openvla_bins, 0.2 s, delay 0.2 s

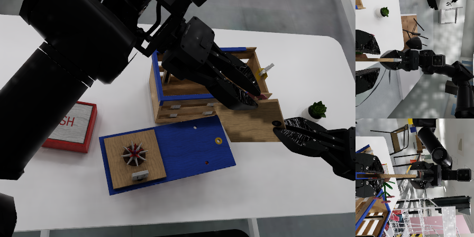R 191 19 565, -94 -33 2, 28 -78 56, 7. L 127 -36 517, 79 53 31, -29 77 -57, 24. Camera 735, 17 -44 -88

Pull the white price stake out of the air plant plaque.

122 114 133 111 150 138 0 116 144 117 129 102 94 131
